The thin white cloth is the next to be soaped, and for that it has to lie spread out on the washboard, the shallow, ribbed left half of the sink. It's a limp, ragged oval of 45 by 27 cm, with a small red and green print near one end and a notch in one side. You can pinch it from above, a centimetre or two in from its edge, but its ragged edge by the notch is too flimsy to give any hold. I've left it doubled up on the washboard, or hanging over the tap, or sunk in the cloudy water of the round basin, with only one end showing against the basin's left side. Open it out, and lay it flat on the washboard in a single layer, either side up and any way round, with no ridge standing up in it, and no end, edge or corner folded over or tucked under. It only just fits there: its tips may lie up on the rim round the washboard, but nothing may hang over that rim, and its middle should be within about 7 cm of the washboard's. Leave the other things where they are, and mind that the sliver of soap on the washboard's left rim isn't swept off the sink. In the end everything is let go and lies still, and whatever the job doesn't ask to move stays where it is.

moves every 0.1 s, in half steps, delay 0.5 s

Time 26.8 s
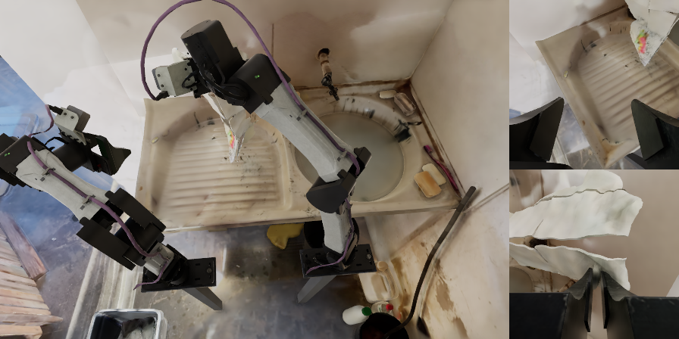C560 R474616393458546578486412545009 L409653361545532584588500453087

R480498497510502493492
R484494499510502495492
R490492503508504497492
R494494506506504500492
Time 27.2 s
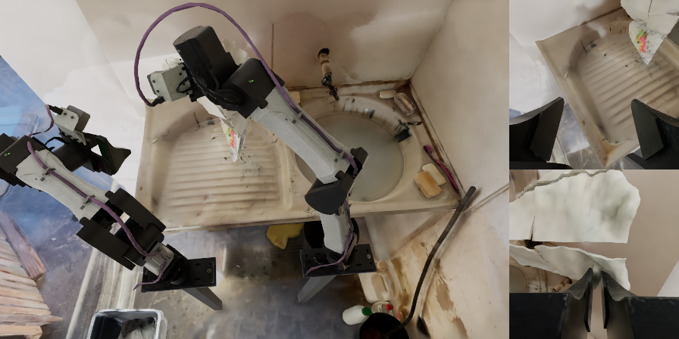C560 R472615391460544580483410541009 L409653361545532584588500453087

R494494506506504500492
R494492504506502502492
R494490504506502502492
R494494504
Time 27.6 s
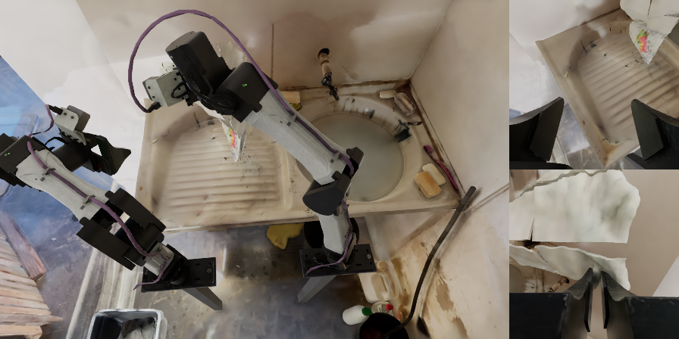C560 R469616390461544581479410539009 L409653361545532584588500453087

R496498502
hold
R498504502
R498504500
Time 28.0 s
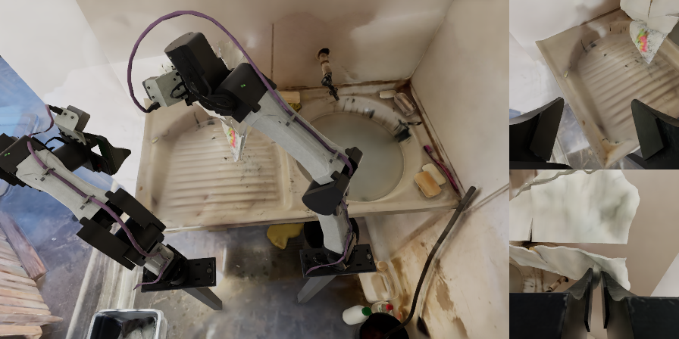C560 R469616390462543582480410538009 L409653361545532584588500453087

R498504500
hold
hold
hold
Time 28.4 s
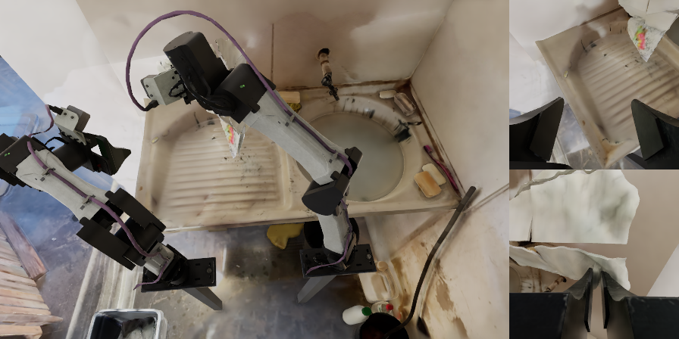C560 R469615391462541583481409537009 L409653361545532584588500453087

hold
hold
hold
hold
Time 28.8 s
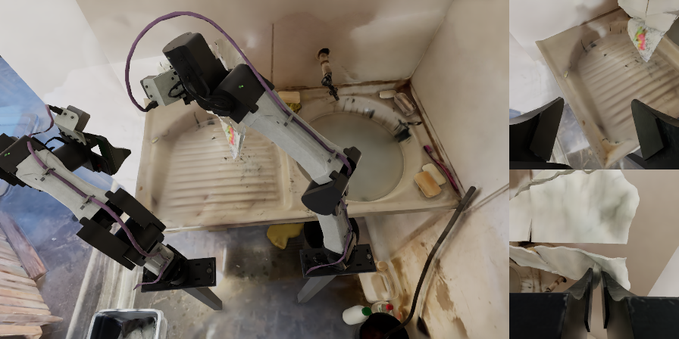C560 R469615391463542583480409537009 L409653361545532584588500453087

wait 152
R502506530508500505492
R502512558515498513492
R504514576521496516492
R514492585530498526492
R514466583539496535492
R512454575543494539492
R508438550537494535492
